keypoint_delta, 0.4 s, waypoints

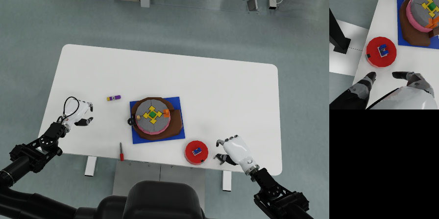R 236 1079 219, -53 83 16, -12 -26 96, 27, tips 13 126 188, 15 173 205, -4 127 155, -24 136 149, -45 144 144. L -298 1111 380, 56 81 17, -7 -16 99, 23, tips 13 108 200, 11 166 214, 23 124 157, 41 135 149, 59 146 140. Camera 1223, 2 94 34, 100 -2 0

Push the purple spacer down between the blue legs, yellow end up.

R553482470468479534489468541t500501500i500499500l500500500 L566570626476519489490506479t500500500i500500500l500500500
